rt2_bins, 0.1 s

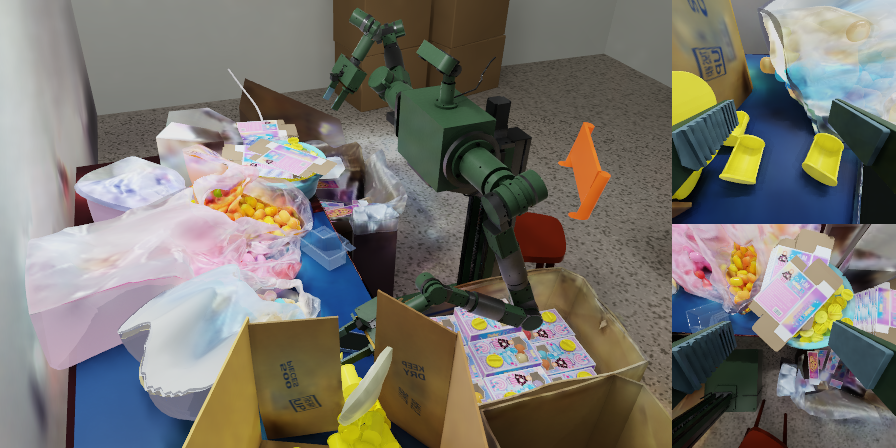R 177 -472 394, 54 -1 -84, 0 -100 1, 86. L 470 403 123, 93 0 -36, 1 -100 0, 86. Camera 874 1471 1286, -28 -78 -56, -94 34 0

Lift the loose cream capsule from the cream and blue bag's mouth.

0 130 133 127 128 128 128 2 127 129 132 128 128 128 3
